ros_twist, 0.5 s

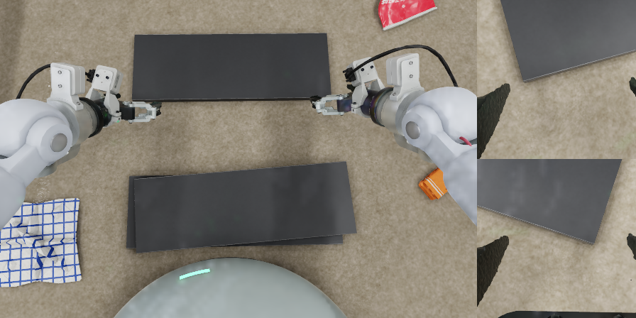R 533 -280 73, 50 25 -83, 25 -96 -14, 101. L 554 149 71, 46 -30 -83, -35 -93 14, 101. Camera 287 -38 732, 17 -3 -99, -9 -100 2

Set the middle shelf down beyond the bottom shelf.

right_twist: {linear: {x: -0.134, y: 0.001, z: 0.010}, angular: {x: 0.00, y: 0.00, z: 0.02}}
right_gripper: {position: 0.101}
left_twist: {linear: {x: -0.144, y: 0.002, z: 0.010}, angular: {x: 0.00, y: -0.01, z: 0.02}}
left_gripper: {position: 0.101}
